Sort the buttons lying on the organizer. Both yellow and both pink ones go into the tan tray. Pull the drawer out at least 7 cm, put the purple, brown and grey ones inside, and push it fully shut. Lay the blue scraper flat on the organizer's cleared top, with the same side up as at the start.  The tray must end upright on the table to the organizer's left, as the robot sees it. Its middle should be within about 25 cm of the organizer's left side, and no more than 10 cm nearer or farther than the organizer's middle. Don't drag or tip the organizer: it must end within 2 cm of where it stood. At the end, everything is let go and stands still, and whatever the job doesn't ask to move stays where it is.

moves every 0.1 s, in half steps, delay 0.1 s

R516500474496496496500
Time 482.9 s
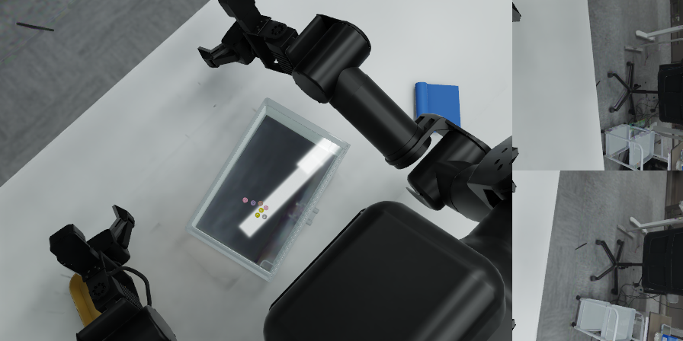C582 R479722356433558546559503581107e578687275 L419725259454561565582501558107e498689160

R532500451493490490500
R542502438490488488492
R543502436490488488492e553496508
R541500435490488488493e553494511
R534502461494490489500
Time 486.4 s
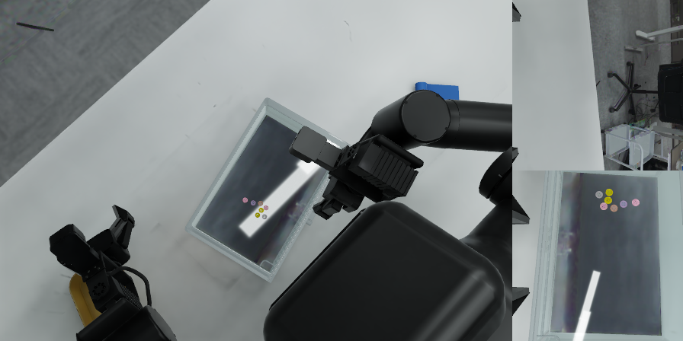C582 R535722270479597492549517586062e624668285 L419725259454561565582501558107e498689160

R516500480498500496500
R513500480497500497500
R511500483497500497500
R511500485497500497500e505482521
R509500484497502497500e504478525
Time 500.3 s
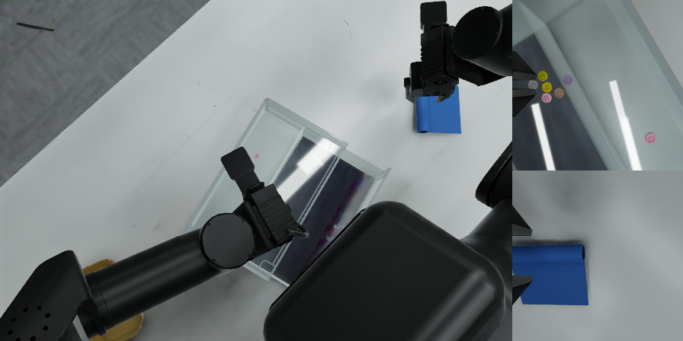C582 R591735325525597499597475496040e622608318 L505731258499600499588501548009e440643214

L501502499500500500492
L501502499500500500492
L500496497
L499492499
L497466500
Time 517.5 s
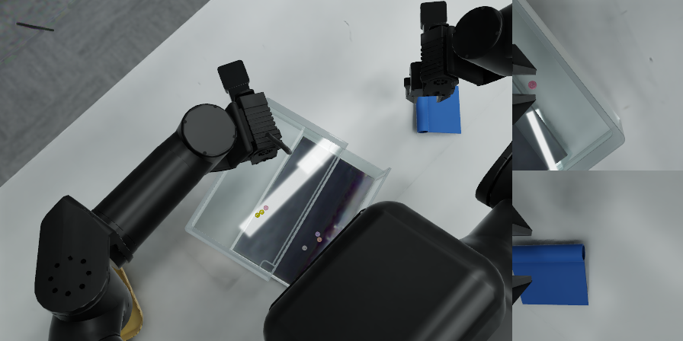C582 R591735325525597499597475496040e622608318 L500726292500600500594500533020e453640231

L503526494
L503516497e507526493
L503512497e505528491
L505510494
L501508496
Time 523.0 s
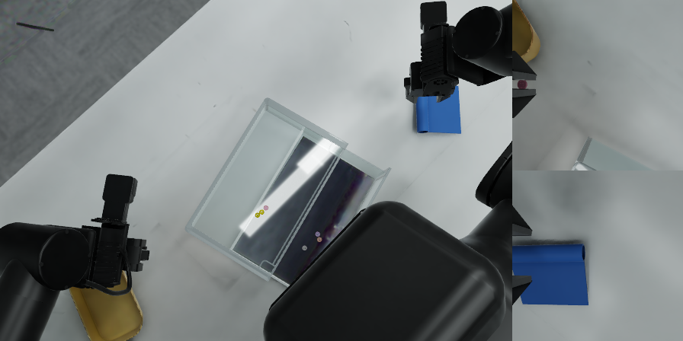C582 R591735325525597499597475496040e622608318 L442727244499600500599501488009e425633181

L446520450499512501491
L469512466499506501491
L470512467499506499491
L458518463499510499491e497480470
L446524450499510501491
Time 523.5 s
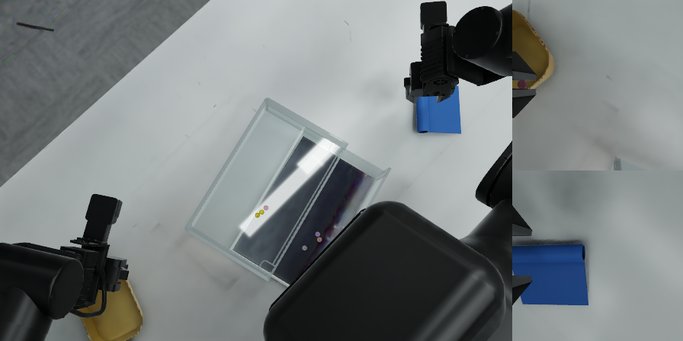C582 R591735325525597499597475496040e622608318 L432731235499600500598501479009e425631174

L468514467500506500491
L479530475499504499491
L478552480500506500491
L485550475
L498550482
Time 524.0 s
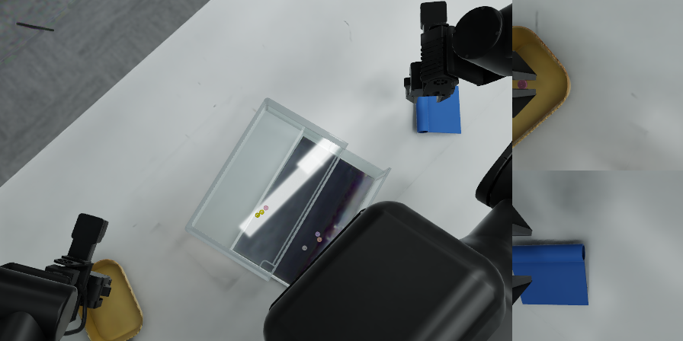C582 R591735325525597499597475496040e622608318 L423738229499600501596502473009e425630169

L501556496
L505554494
L505544494
L504524496497502500515
L504512496497502500515
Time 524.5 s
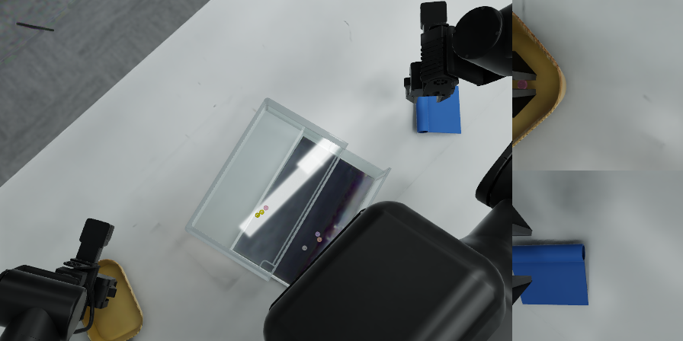C582 R591735325525597499597475496040e622608318 L423749228499600500596501473010e426635172

L501504499500500500513
L500502497
hold
hold
hold
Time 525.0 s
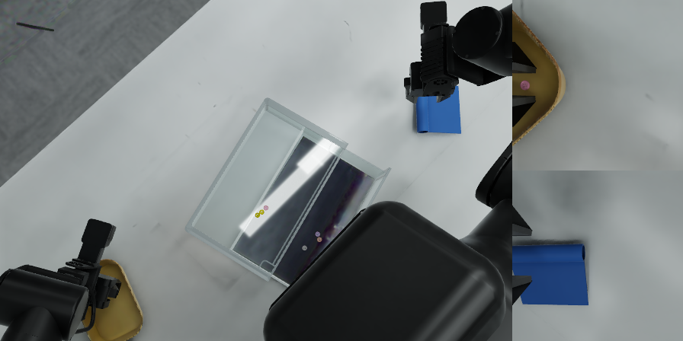C582 R591735325525597499597475496040e622608318 L423750228499600500596501473023e426635172

L501474499
L501448499
L495430506
L495428506
L495454506e499488483
L495482506e501502490
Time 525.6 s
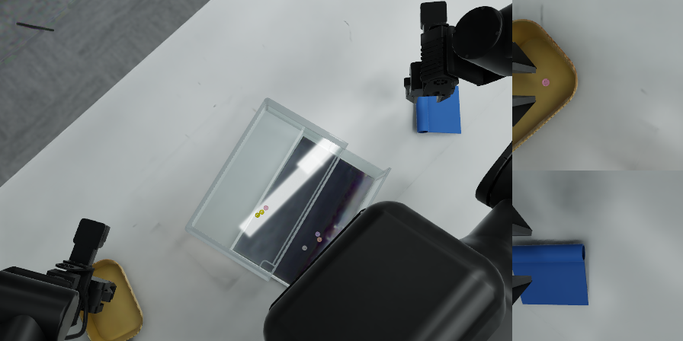C582 R591735325525597499597475496040e622608318 L423738227499600500596501473023e425630168

hold
L503502497
hold
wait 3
L523494510500506500500
L546486521500510500500
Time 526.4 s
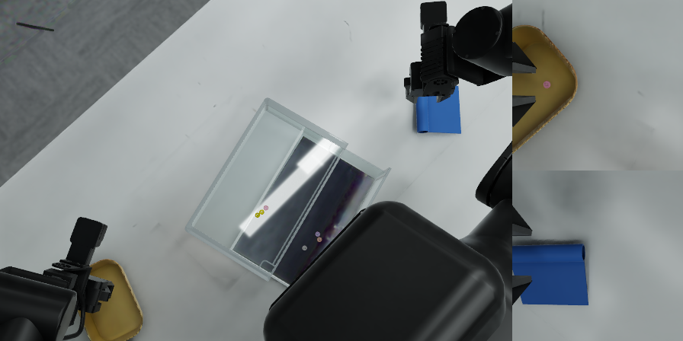C582 R591735325525597499597475496040e622608318 L424736227499600500596501472023e425630168

L565482533501514499500
L566482534500514500500
L566484532500514500500
L566484534501516499500
L568484533501516499500
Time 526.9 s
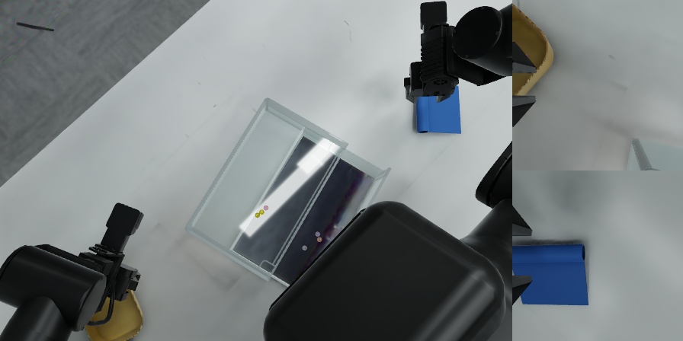C582 R591735325525597499597475496040e622608318 L438732234498600500593501462023e425632174

L568484533500514500500
L568486533499514499500
L569488534500516497500
L568488533501516499500
L569488531501516499500e508492562
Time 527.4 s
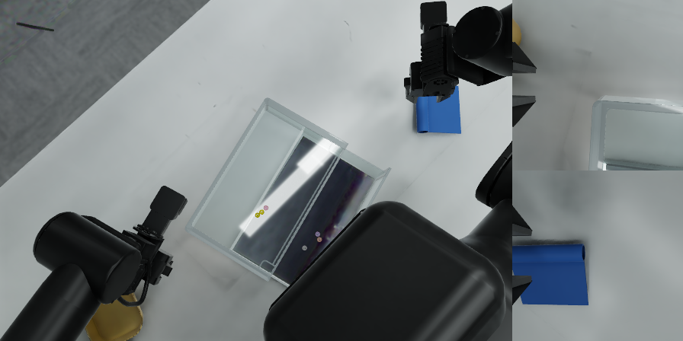C582 R591735325525597499597475496040e622608318 L455728242499600500587501451023e426634185

L571488533501516499500e510486569
L558488535500516503500
L561490535501516501500
L566490534500516500500
L568492533500516500500e525482573
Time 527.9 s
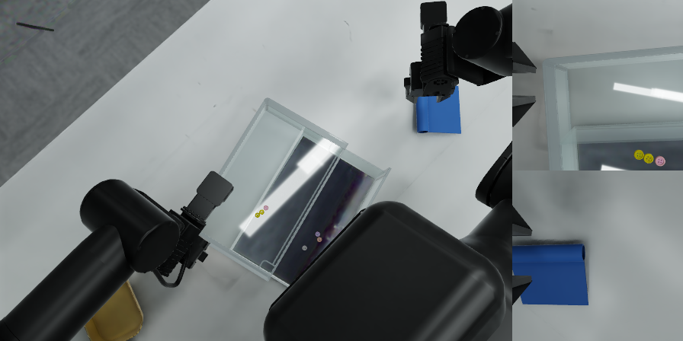C582 R591735325525597499597475496040e622608318 L471726249499600500580501440023e430634200

L568494533500516500500e528474575
L559492533500516503500
L561492535501514501500
L563496532500514500500
L559496528500512500500e539486558
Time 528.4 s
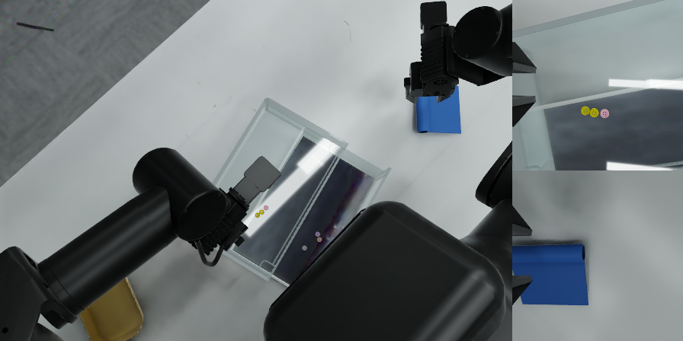C582 R591735325525597499597475496040e622608318 L488724257499600500572501430023e437632216

L553498525500510500500e534482551
L535496521501510501500
L523498513501506501500
L520498511500504500500
L520500511500504500500
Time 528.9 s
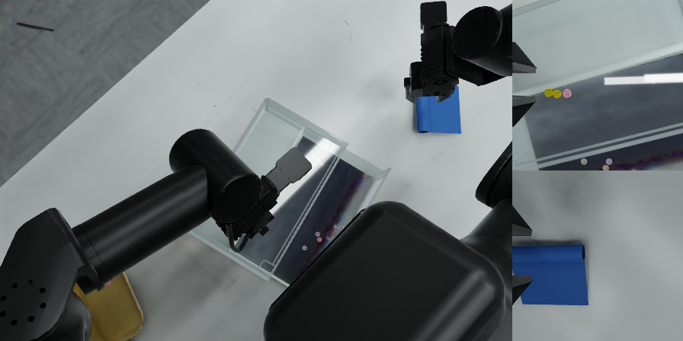C582 R591735325525597499597475496040e622608318 L498724261499600500567501425023e444630226

L520500511
L516500509500504500500
L516500506
L516498506500504500500
L516498506e513490515
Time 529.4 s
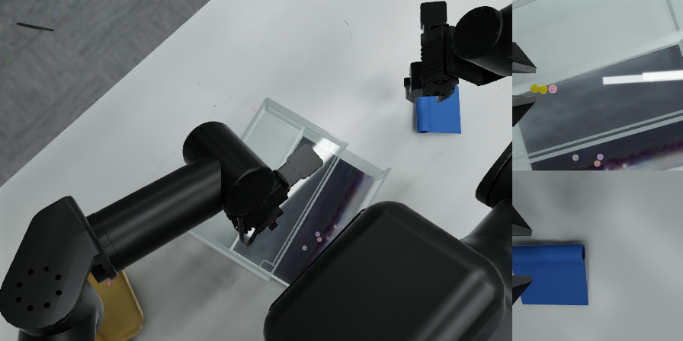C582 R591735325525597499597475496040e622608318 L502724263499600500564501423023e448630229

L513500507e510490512
L504500504
hold
hold
hold
